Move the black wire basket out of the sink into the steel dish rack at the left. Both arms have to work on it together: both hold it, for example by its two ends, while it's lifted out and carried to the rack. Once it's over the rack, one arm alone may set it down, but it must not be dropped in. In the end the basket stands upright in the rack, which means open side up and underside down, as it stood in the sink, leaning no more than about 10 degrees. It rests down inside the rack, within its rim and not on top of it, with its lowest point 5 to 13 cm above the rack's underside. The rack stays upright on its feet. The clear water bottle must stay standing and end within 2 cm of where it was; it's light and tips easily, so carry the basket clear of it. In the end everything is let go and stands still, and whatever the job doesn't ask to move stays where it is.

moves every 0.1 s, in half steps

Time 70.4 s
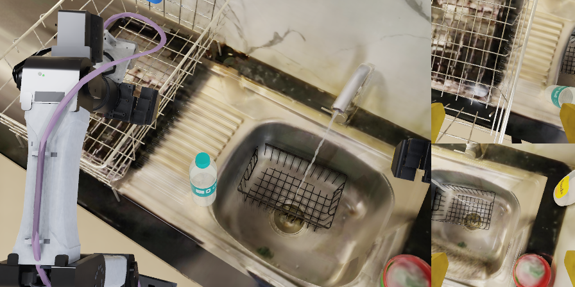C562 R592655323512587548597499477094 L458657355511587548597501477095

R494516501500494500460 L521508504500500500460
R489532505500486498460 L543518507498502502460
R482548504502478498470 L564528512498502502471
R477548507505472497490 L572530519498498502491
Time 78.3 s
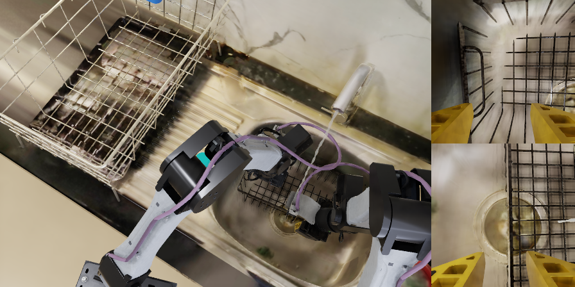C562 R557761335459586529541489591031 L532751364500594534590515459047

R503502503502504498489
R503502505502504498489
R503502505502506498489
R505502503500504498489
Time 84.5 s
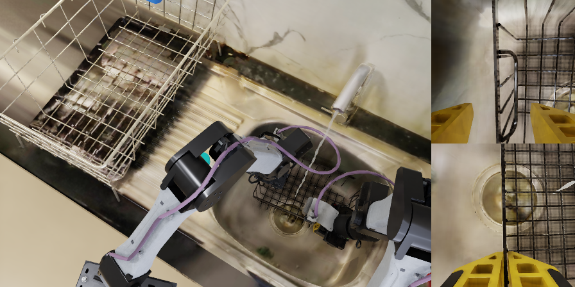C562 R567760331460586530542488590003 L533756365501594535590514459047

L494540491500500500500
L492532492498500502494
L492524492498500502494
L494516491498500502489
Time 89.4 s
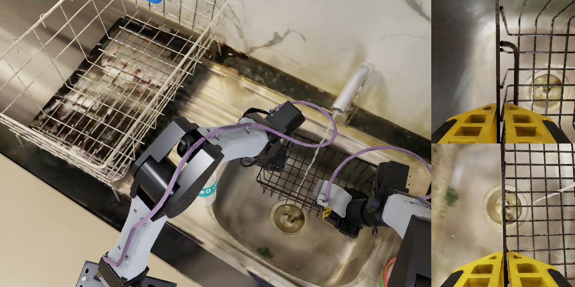C562 R567734331459586530543489590003 L533735364517595527591496459005

R505464476 L504462472490500492500
R499432457502498508500 L502430452486500493500
R497412439501496512500 L498408435482500494500
R485396421500496516500 L486394419482500500500
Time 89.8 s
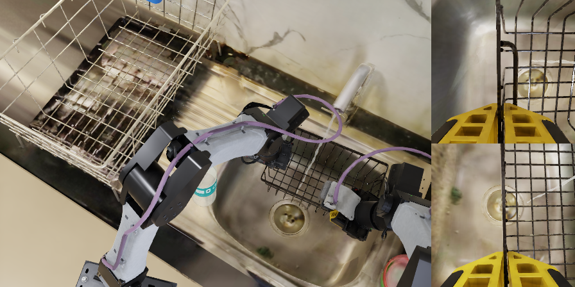C562 R568723327460585534543485589003 L535722360522594526590491457004

R470388412498496519500 L473390408481500506500
R455382409495496522500 L458390405482498510504
R445380410495496524500 L449390407482498510500
R435376420493494526500 L439390417484496510500
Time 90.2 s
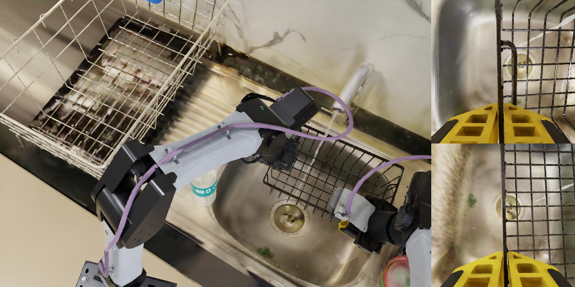C562 R566703316459583538544482588003 L533702349523594524589490456003

R429374430496492529500 L432388425487496507500
R426368451497492531500 L426386443493494504500
R418366465499490531500 L419384458497492503500
R415368486497490531500 L415384478502492502500
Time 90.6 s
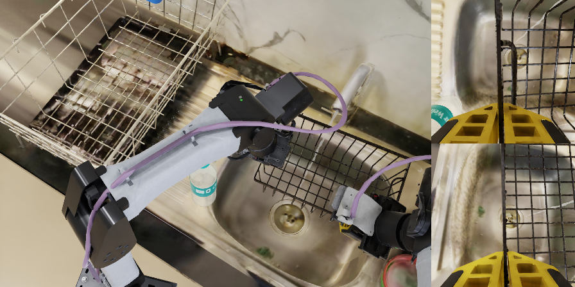C562 R560685311457581540542479588003 L526683343525593527590489457003

R412372501495492534500 L412388493506492501500
R407380516494492536500 L407396506510492500500
R404386529490492537500 L406402521516492500500
R396400537486494538500 L399412533521492502500
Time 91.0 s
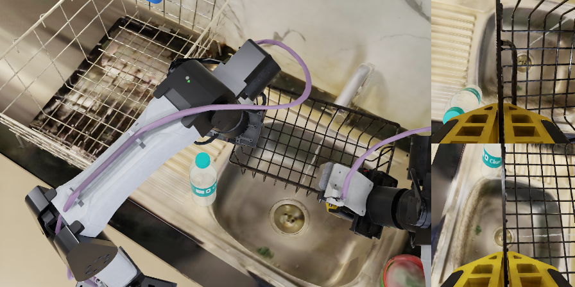C562 R549664314450576541534474590003 L513662344526590535592487464003

R391408545486496538500 L396420539523494501500
R396430541485498534500 L402438538521496504500
R405446542488500531500 L414452537521498504500
R413456542490502527500 L422462538521500504500
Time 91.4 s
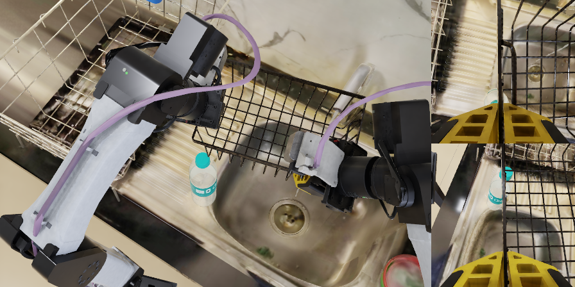C562 R532652320440571536531479593003 L495650348524586546595490469003

R436468535491504523500 L447474530517502502500
R434470537494504520500 L446474532517502502500
R427472539496502519500 L438474536519502502500
R416468547500500518500 L427470539519500502500
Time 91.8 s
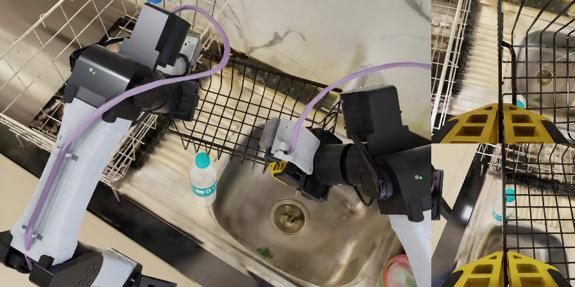C562 R522649323436569533530483594003 L484647351523584549595491471003

R432472544500502518500 L440472536519500502500
R432474544502502518500 L440474536521502502500
R425474541502502518500 L437474539520502500500
R411470550504502518500 L424472543523502501500
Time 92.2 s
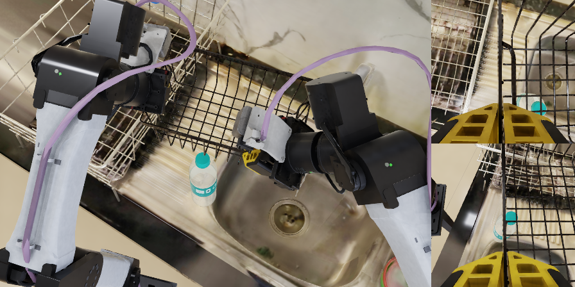C562 R513648326433567532528484595003 L475645353521582553596492473003

R430476546503504516500 L441474538521502502500
R430478546503504516500 L442476542523504501500
R424476545504504518500 L436474545523504501500
R409474553506504517500 L422472548525504501500
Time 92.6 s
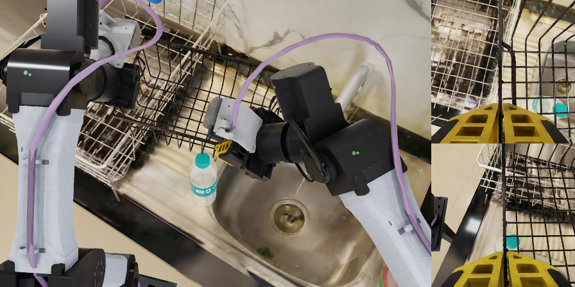C562 R500647330429564530526484595003 L461644356519580557597494476003

R427478549505506515500 L440474544525506503500
R429476548506508517500 L443472547525508503500
R422476548508508517500 L440470552527508500500
R408474557510508518500 L425470558527508500500
